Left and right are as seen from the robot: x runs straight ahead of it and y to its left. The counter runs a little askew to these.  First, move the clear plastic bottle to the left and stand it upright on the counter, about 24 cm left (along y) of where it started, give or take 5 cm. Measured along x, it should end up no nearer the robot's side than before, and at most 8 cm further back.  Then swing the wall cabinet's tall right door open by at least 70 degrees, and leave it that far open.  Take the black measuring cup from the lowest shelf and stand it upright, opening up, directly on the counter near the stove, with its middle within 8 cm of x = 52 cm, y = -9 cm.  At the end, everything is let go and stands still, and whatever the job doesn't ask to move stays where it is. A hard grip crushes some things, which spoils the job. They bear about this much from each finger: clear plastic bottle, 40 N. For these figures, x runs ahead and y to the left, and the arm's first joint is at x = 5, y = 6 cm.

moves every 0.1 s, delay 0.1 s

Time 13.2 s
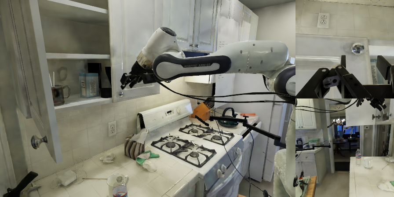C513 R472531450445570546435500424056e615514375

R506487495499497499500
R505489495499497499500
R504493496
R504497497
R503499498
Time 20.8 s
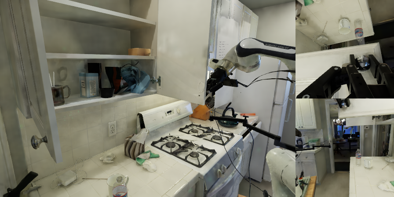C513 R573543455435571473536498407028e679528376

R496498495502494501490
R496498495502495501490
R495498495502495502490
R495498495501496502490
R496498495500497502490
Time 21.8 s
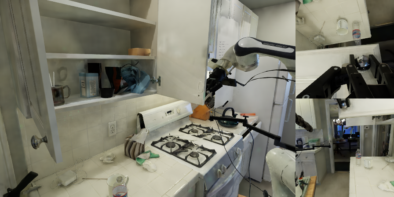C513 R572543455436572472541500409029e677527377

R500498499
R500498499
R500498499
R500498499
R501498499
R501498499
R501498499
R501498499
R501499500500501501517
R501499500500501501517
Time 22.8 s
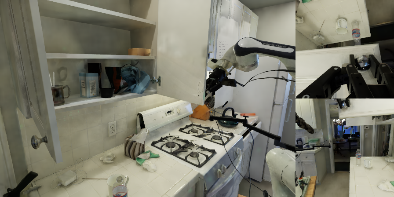C513 R572543455436571471541500409029e677527377

R505494502500501501517
R512494506501501499510
R524489500501505497500
R536485493500508495500
R544487471500516493500
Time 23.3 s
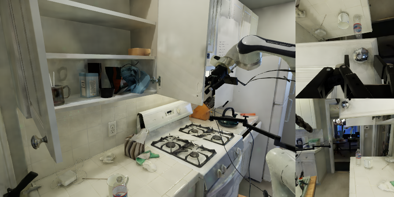C513 R574537454432568472540502408046e679529374

R548491452500523492500
R529497439500530491500
R509505433500535492500
R478510440500538493500
R456513449500540495500
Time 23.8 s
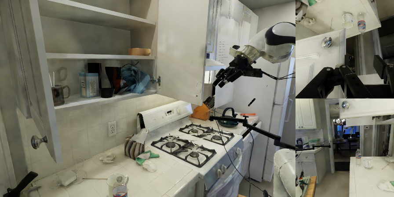C513 R583526435429570492512500401046e685534351

R436514469499538497500
R426514488499535498500
R420513512499530499500
R418510529499527500500
R415508540499523500500
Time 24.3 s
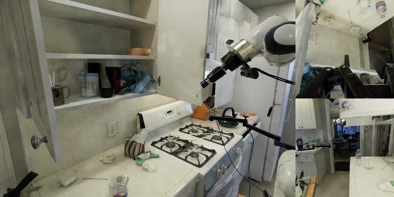C513 R557524421431569521472501404046e677535332

R413506545499521499500
R411503546499518499500
R409499546500515499500
R408498546500512499500
R408498546501510498500
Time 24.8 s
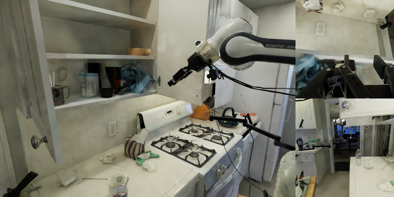C513 R523523429433566535453498412046e656522338

R408498547501509498500
R406498547502507498500
R405498547502506498500
R404498547502505499500
R405497546501505500500
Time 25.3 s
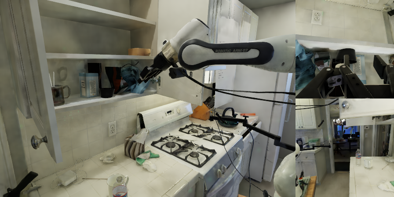C513 R493522437435565539448499415046e633513353

R406497546501505501500
R416497544501504501500
R427498541500504500500
R447500535500503499500
R461501528500503499500
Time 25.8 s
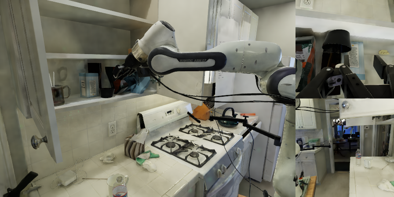C513 R460520447434562542445499416046e609516378

R477502521500503498500
R488503516501503498500
R495504513501503497500
R499506512502503497500
R500508512502503497500
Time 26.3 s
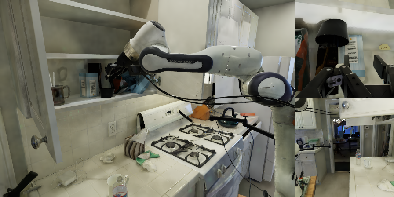C513 R452518450433562541446497416046e600521386

R500509512502503496500
R500509510502503497500
R499505507501502498500
R499502504
hold
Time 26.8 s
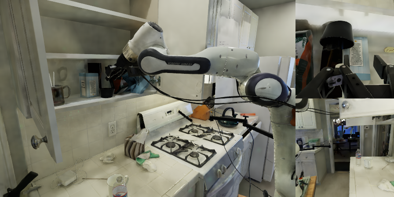C513 R452521453436563544443499418046e599522387

hold
R501499499
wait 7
R495506504
R489512508
R475523518
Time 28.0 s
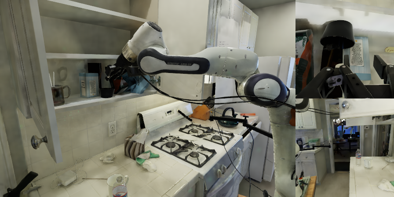C513 R452521453437563544443500418046e597523388

R463530526
R458532530
R457531530
R461527526
R465522523
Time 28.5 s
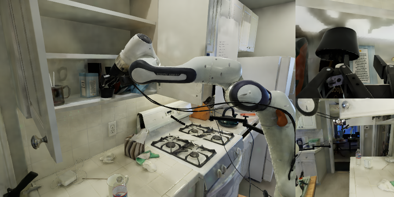C513 R442533461438565544443501418046e589530394

R473513517501499503500
R479507513502499503500
R486500508502499502500
R491495505502499502500
R494494503
